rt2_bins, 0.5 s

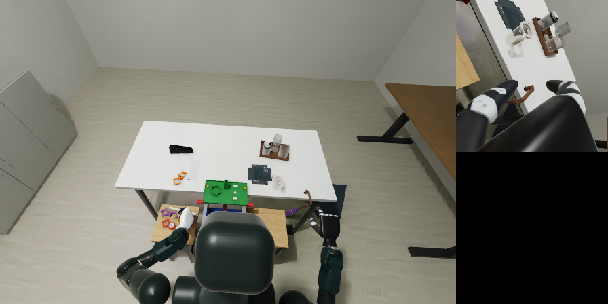R 395 -391 195, 85 30 -43, 52 -38 76, 33, tips 8 70 188, 24 122 187, 7 87 132, -14 98 127, -34 112 121. L 371 270 -34, 30 41 -86, 88 -47 9, 61, tips 8 87 190, -2 149 195, 15 94 146, 37 102 140, 57 114 132. Camera -41 1 1134, 62 4 -78, 10 -99 2

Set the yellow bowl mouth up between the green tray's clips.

0 128 130 132 131 124 130 155 128 128 128 128 128 128 128 128 128 128 128 128 128 128 128 145 108 174 130 107 86 139 128 128 128 128 128 128 128 128 128 128 128 128 128 128 128
